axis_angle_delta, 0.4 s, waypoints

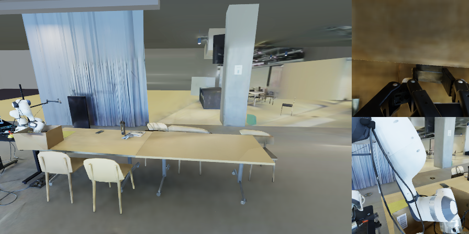R 485 -349 66, -20 -56 -81, -93 -16 34, 37. Camera 2949 -2300 1130, -14 95 -27, 99 14 0

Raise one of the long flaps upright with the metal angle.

position: -0.2 -0.3 1.8; rotation: 0.76 0.49 0.42 1.6; gripper: 0.0
